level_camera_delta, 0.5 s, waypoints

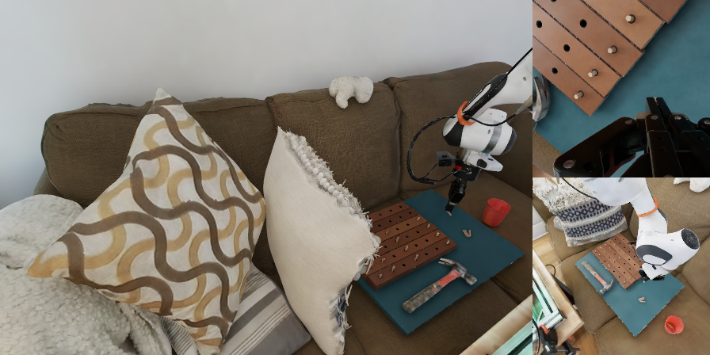R 672 748 856, -16 95 -28, 40 32 86, 4. Camera 880, 3 60 80, 100 -5 0

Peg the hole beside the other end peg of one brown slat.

R432488483520457561496
